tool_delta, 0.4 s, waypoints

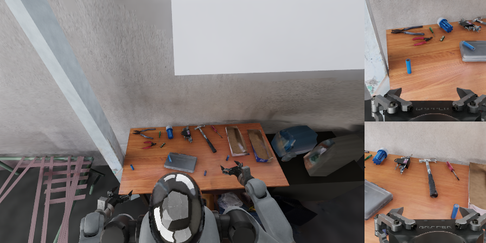R 302 1074 555, -26 56 79, 95 -1 32, 102. L -368 1088 391, 18 59 79, 98 -1 -22, 102. Camera 1256, 0 75 66, 100 1 0

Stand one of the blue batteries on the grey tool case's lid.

L510514524500500500486
